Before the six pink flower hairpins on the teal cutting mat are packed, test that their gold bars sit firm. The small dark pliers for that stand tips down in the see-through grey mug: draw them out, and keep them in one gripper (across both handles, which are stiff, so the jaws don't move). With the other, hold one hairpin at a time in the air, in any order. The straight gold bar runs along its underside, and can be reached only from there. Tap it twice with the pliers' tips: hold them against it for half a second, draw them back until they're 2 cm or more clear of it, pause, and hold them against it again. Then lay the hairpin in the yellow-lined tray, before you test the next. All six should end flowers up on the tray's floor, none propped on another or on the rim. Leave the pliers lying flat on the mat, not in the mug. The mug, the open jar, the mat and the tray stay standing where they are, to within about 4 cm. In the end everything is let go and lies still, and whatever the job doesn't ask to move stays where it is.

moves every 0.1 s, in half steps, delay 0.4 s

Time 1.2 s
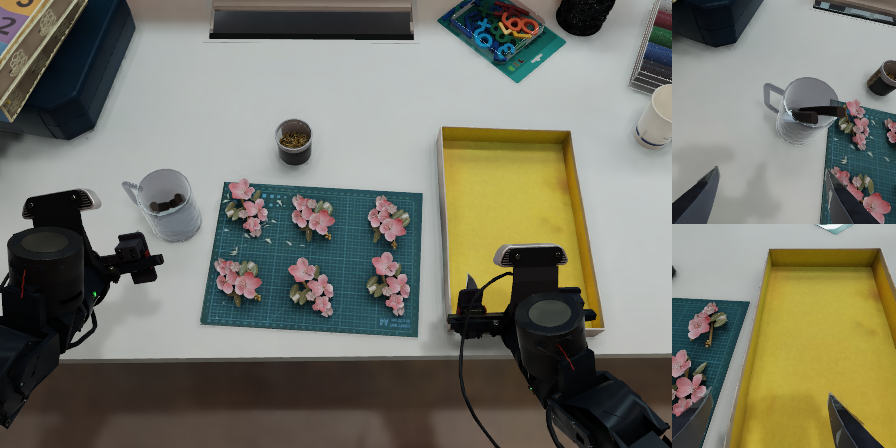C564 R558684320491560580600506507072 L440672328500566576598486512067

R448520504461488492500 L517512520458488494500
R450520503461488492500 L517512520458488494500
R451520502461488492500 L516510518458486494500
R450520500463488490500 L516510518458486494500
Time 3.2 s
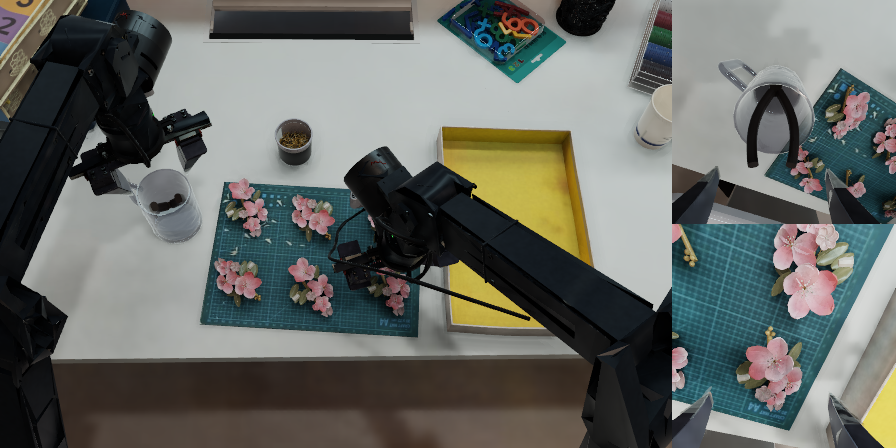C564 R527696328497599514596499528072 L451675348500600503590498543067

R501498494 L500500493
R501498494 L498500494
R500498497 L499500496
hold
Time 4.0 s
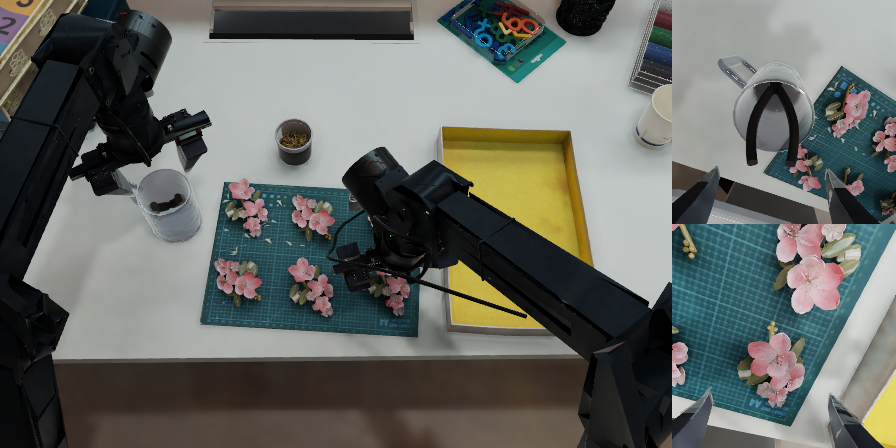C564 R527696327497599511596500528072 L451675348501600502590498544067

R497518500500498500500 L500518497
R497530500 L500530497497506500500
R497534502 L500530500498506501500
R497536502500498500500 L502524503500508500500
R497528502 L502516503503506500500
R498522504 L500514503
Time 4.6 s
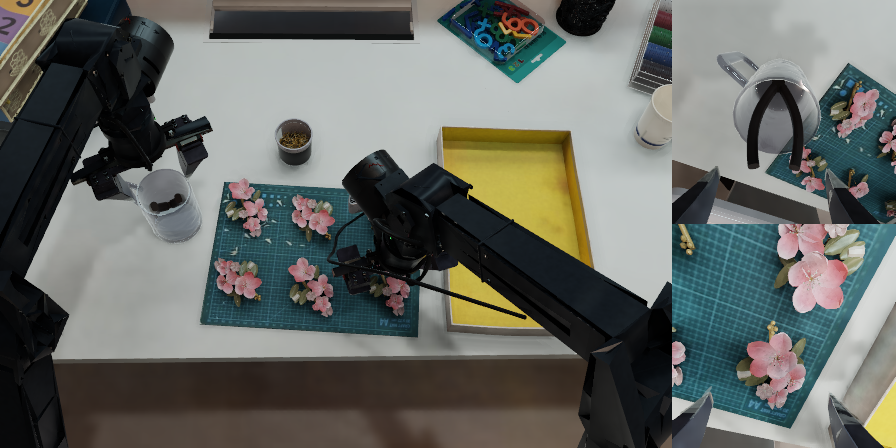C564 R527698326497599512596500529072 L451678347500600499590500544067

R500520503 L501512504
R498522501 L501512504503504500500
R498522501 L501510504
R498520501 L500508503
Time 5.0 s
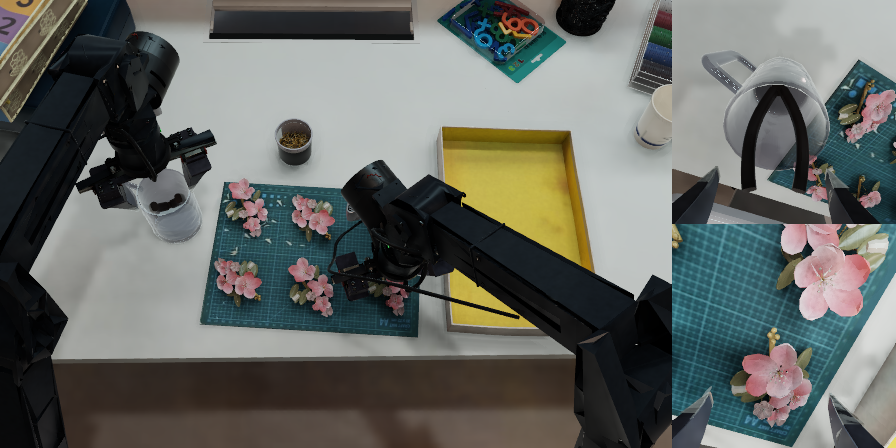C564 R526703326496599512595500530072 L451684346500600498591501541067

R501518502 L500508503
R500514500499500498473 L501504504503502500463
R500510500499500498473 L501500504503502500463
R501506502499500498486 L500498503501502502477
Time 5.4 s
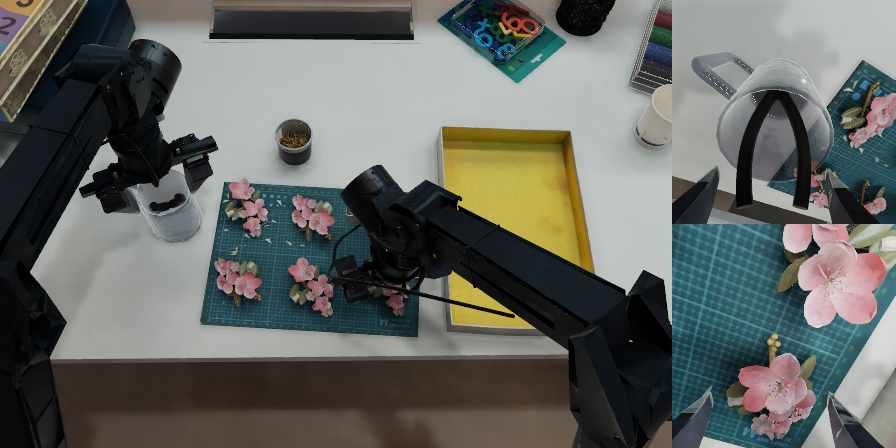C564 R526706326496599512595500530072 L451686346500600498591501541067

R501506502499500498488 L500498503501502502482
R500508500500500500488 L498498501501502502482
R501506502500500500488 L498500501501502502482
R500506500
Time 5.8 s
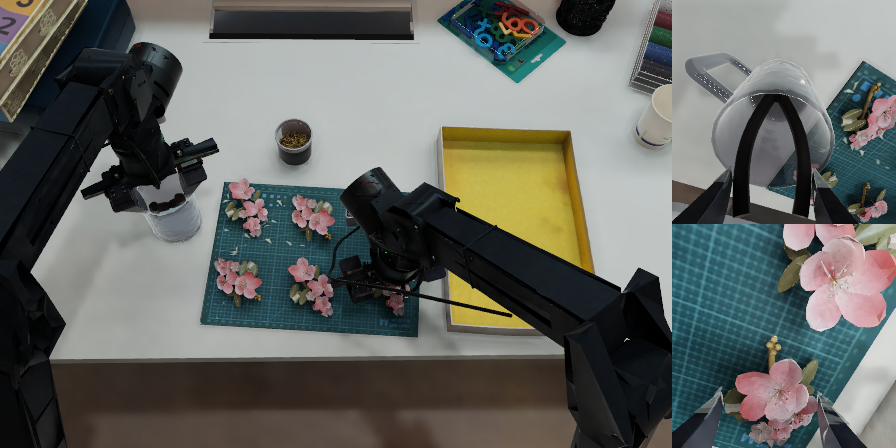C564 R526707326497599512595500530059 L451687346500600498591501541049

R500506500
R501506502
R501506502
R500506500
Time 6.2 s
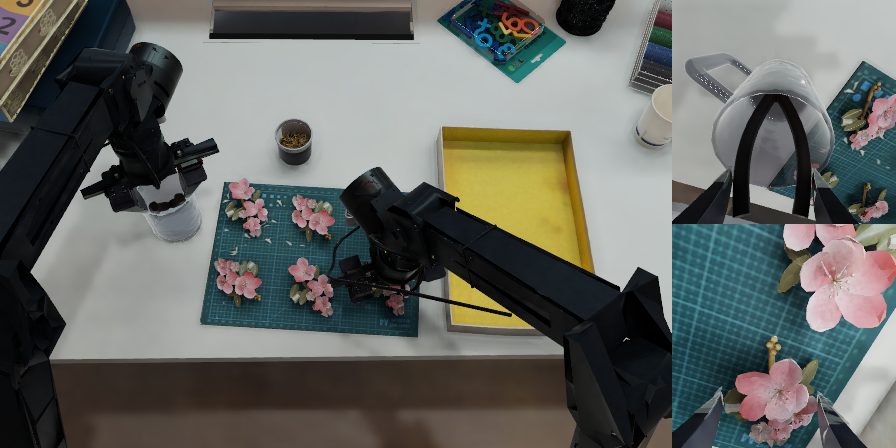C564 R526707326497599512595500530059 L451687346500600498592501540049

R500506500
R501506502
R501506502
R500492500501496502490 L500492500
R500476500502494506490 L502484499
R500448503505488514490 L506466491
R500424503507484520490 L507452482
R499424506511480524490 L510440473504500502490
R498434507510476527490 L510436467511498504490
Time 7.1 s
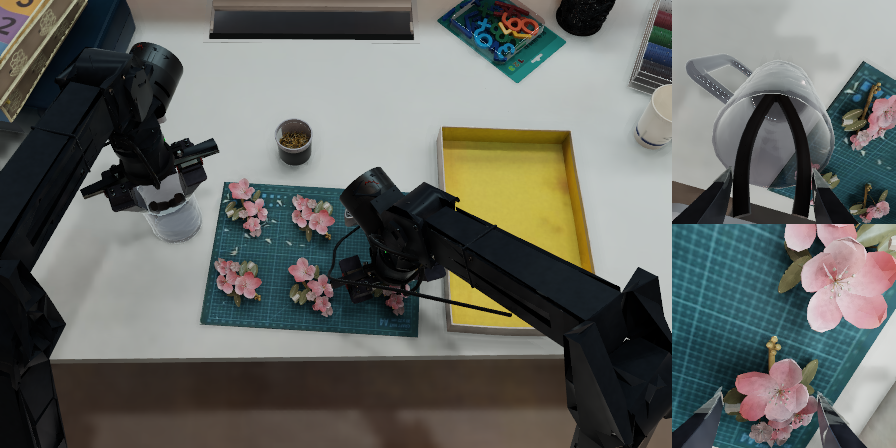C564 R526706326496599511595501532059 L451686347499600499592501540049

R498444507512472529490 L514436465520498507490
R496446508513472530490 L514442462527498512490
R494446509514472532490 L513448470529500508490
R493446510514472532490 L513454478531504504490
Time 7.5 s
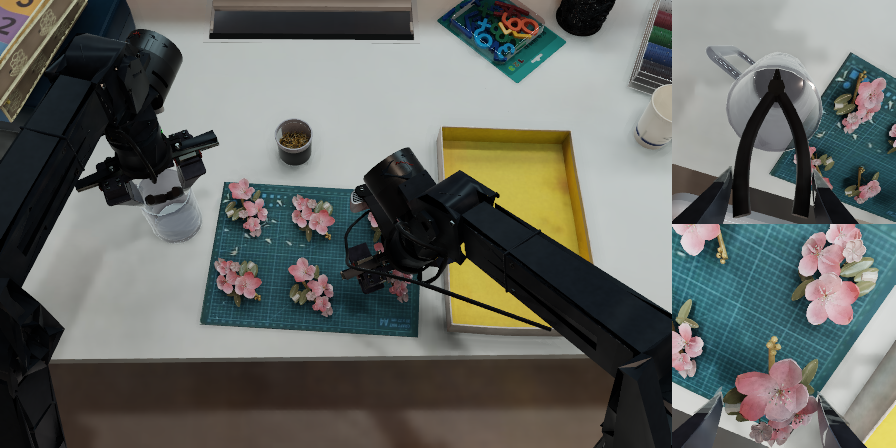C564 R526694327482597515591510541059 L453677344499600502592501539049

R493446510514470532490 L509464488529512496490
R492444509512470533490 L510468497526518488490
R492440509514470535490 L512472503524526482490
R492438509515470534490 L515476506523530478490
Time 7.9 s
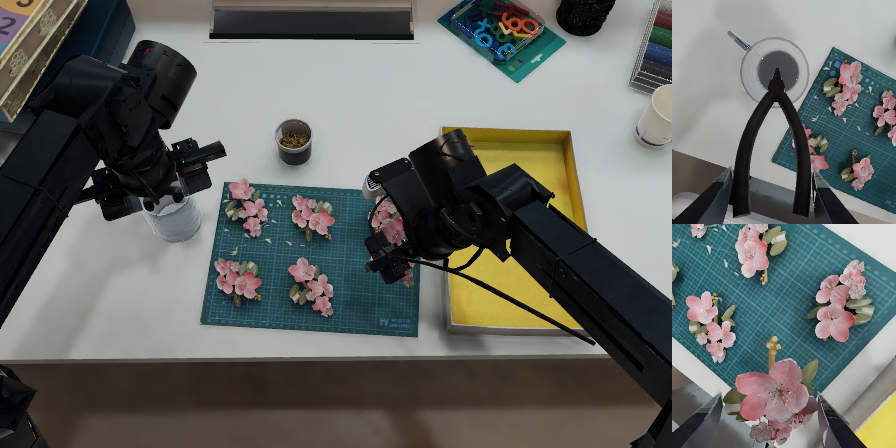C564 R526684330459590518578524558059 L456665336493597521593499536049

R492438506515470534490 L516478508522532476490
R492440503514470535490 L519480508522532476490
R492442503514470535490 L519480508523534478490
R492444503512470533490 L519480508525534476490
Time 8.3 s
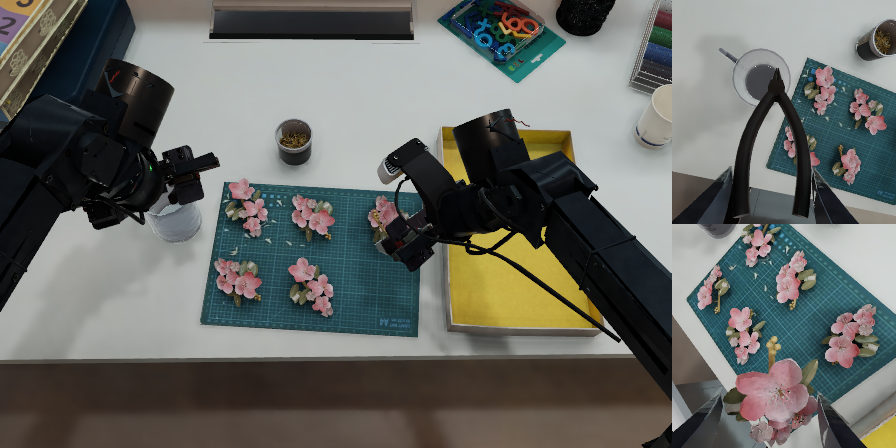C564 R526675332440578515562533571059 L457660335506593537596485522049

R494442502514470535490 L522484509525534476490
R494442502512470536490 L524484509524534475490
R496440501512470536490 L524486509524534475490
R496440501512470536490 L523486508526536475490
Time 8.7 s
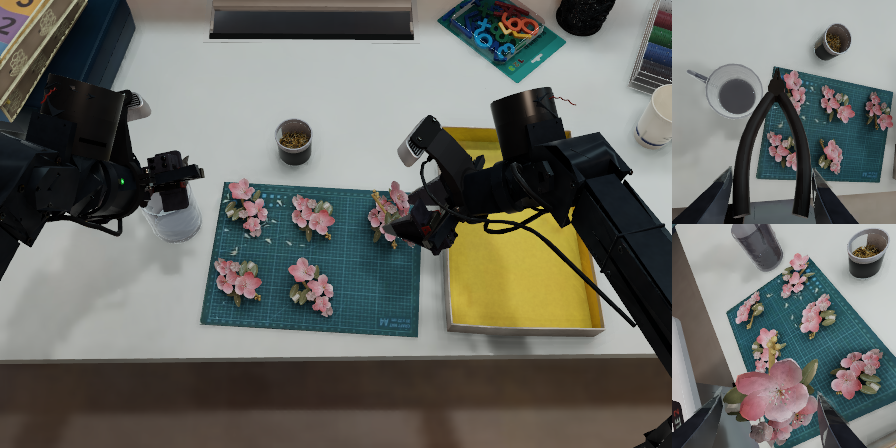C564 R526666334424564510542537583059 L458658335525585546596471501049

R496442498511472534490 L526488505526536475490
R496444498510472533490 L528488504526536475490
R496454495508478527490 L528490501526536475490
R500464493506486521490 L528492501526536475490
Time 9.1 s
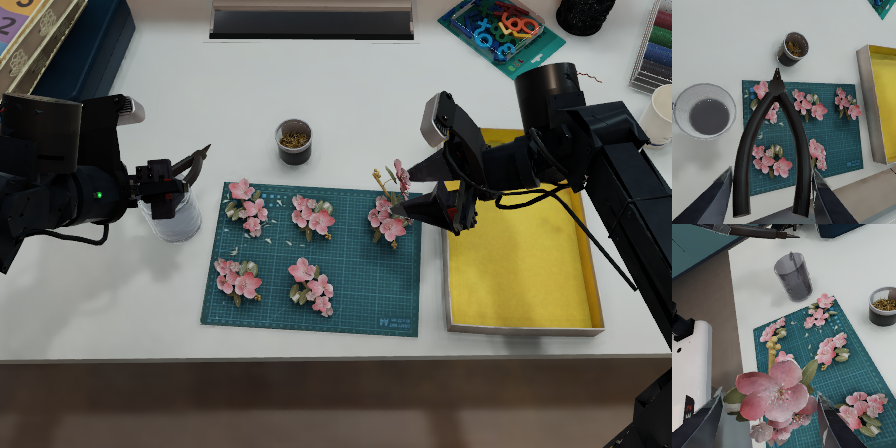C564 R526658336413549502522536591059 L460657336543576549590461482049

R500474493502492513490 L530494500527536472490
R498482494500498510490 L530494497527536472490
R496486495499500508490 L534496495528536474490
R498486497499500506490 L535498494528536474490
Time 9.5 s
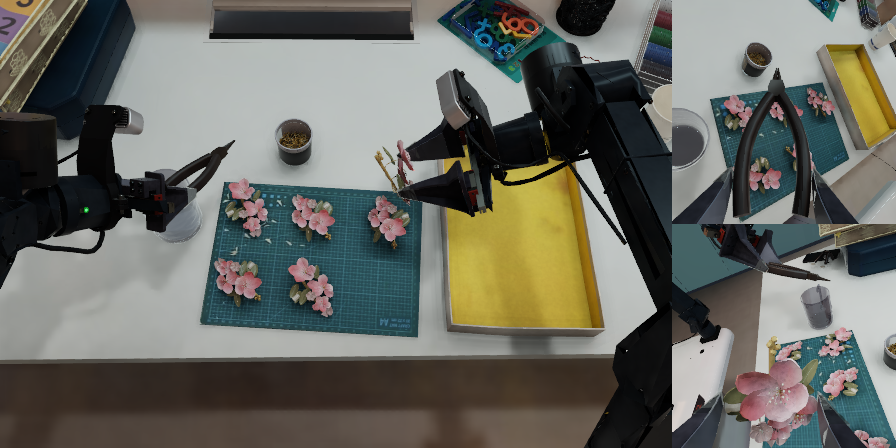C564 R525651337407535491503532595059 L463658336562562548579453460049

R498482497499500506490 L537500492528536474490
R499484496498500507490 L537500490528536474490
R499488496499500506490 L539500488528538474490
R500492497 L539500488525538474490
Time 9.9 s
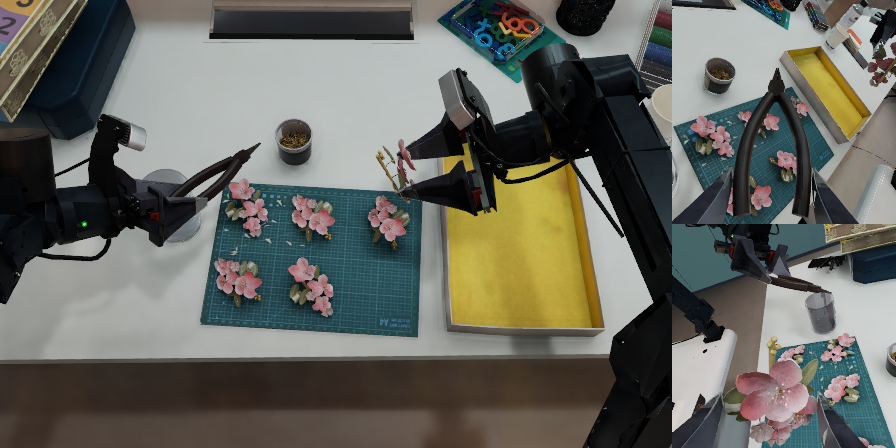C564 R526650337406533489500531595059 L468661335580543542560451437049

R499496498 L541502484525538474490
L544502482528536474490
L546502481526536475490
L544500482526536475490
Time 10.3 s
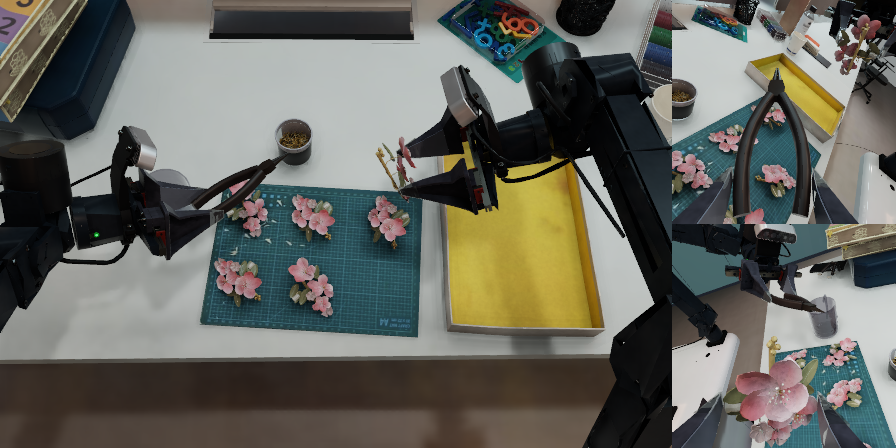C564 R525648337406531489500531595059 L474664334592526530539454421049

L544496485522530479490
L540490487515524484490
L530486490512518489490
L522488493507512492490
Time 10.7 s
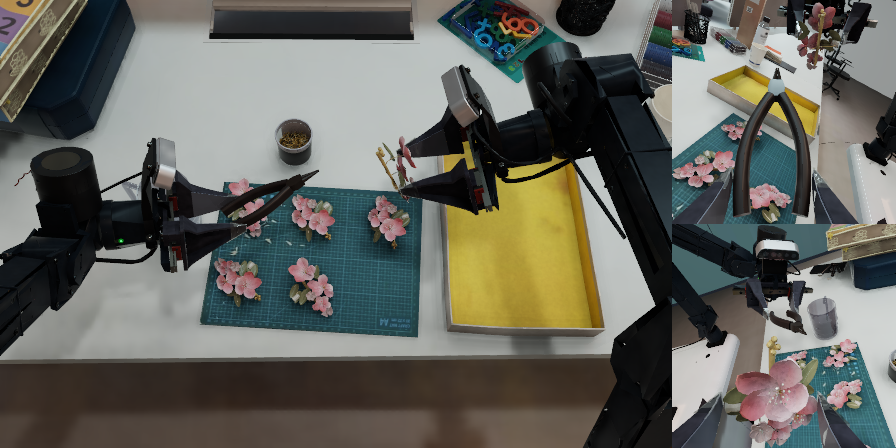C564 R525648337405531489499531595059 L482667332599510514517463409049

L519488496505508496490
L518490497503506498490
L517492500
L513494500
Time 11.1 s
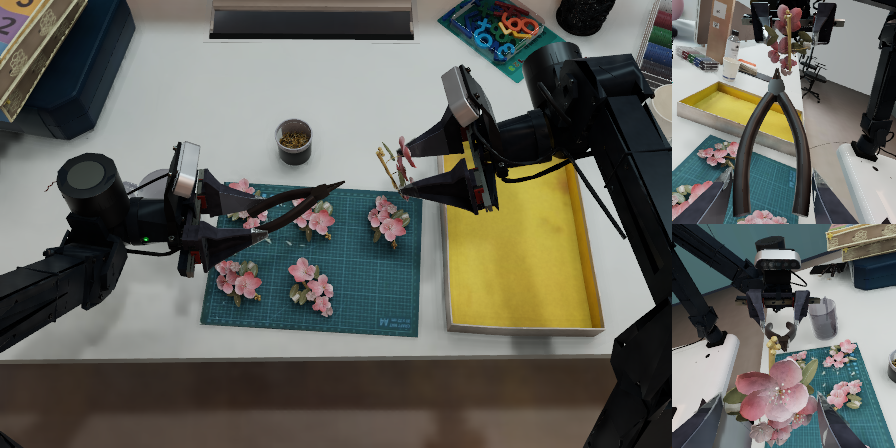C564 R525648337405531489499531595059 L488666331600502505506468405049

L511492502
L514492502
L511496502
L504498499
